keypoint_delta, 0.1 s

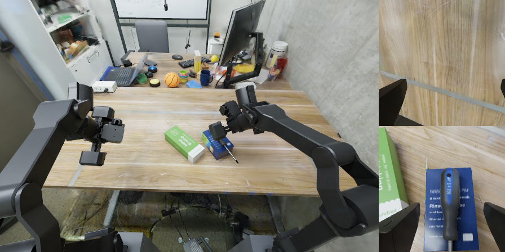R 144 487 458, -29 78 55, 89 2 46, 59. L -289 446 358, -9 90 42, -4 42 -91, 86. Camera 646, 0 72 69, 100 0 0

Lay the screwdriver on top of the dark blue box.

done
